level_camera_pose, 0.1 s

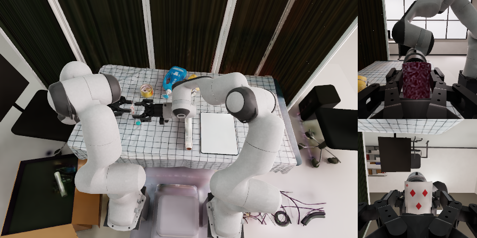R -220 901 638, -100 3 1, -1 0 -100, 75. L -247 866 638, 100 2 -5, -5 0 -100, 43. Camera 1108, 2 84 54, 100 -2 0
R445725410400503501499500400075 L438716409600502495495500400043

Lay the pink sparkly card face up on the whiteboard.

R444725411400500502498500400075 L438717409600502495495500400003
